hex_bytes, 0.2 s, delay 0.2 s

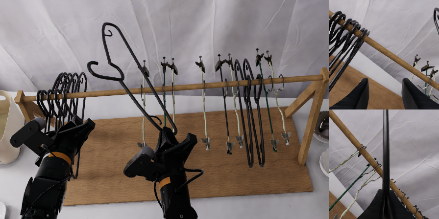R -48 655 373, -12 16 98, 64 -75 20, 4. L -267 633 391, -8 43 90, 82 -49 30, 36. Camera 1075, -6 83 56, 100 8 0

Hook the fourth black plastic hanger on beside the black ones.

800800800800800800FFF73A8E17B4711853796A4B
